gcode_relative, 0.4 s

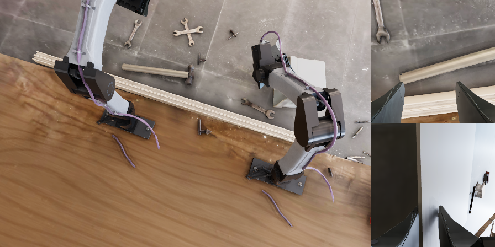R 383 -241 71, 63 -61 -48, 16 -51 85, 14. L 323 337 267, 50 -4 -86, -11 -99 -1, 43. Camera -110 22 920, 20 7 -98, 34 -94 0

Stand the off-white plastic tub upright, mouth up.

T1 G91 G1 X0.7 Y-2.1 Z3.0 A0.1 B-0.1 C0.1 S0.0
T2 G91 G1 X29.1 Y-14.9 Z-34.4 A-0.2 B-1.9 C-8.4 S42.0
